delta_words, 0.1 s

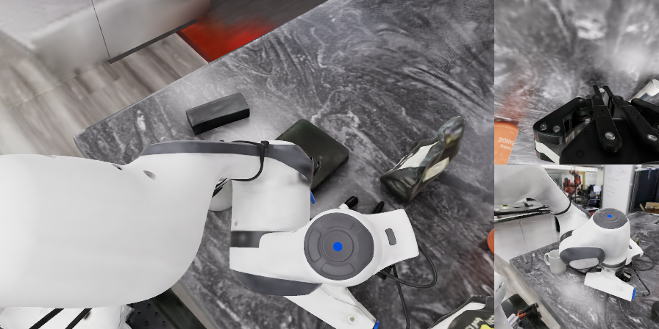R 180 758 348, 25 89 39, -83 0 56, 10. Camera 779, 0 82 57, 100 0 0

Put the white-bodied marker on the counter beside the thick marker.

R left 1 down 2 away 3 tipaway 0 close 10
